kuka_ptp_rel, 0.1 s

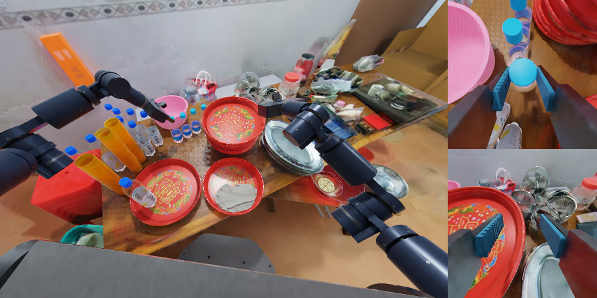R joints 151 -99 40 63 9 -58 -146, 763 -114 285, 81 31 -50, 37 -93 2, 45. L joints -145 -63 144 -71 -60 64 10, 715 352 191, 39 -34 -85, -67 -74 0, 30. Torso joints 554. Base. Head 7 53. Camera 154 11 715, 60 7 -79, 12 -99 0

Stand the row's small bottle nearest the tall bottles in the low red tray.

R: GRIP(43.7)
L: PTP_REL {A1 -0.16, A2 0.06, A3 0.17, A4 -0.69, A5 -0.43, A6 0.30, A7 0.12}
L: GRIP(0.0)
